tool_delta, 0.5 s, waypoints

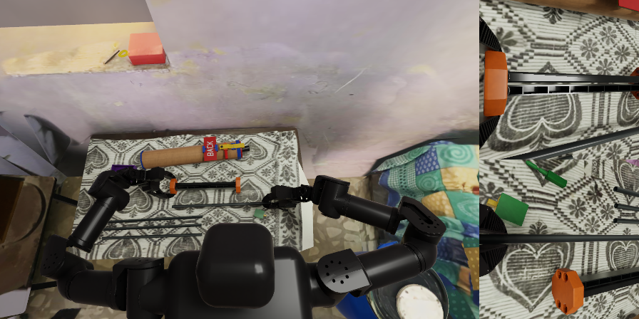R 107 1097 214, -62 78 -2, -4 0 100, 12. L -304 1122 290, 56 83 1, 2 0 -100, 68. Camera 1153, -1 94 35, 100 1 0

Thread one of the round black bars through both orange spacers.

R401506421500500501488 L500500500500500500483
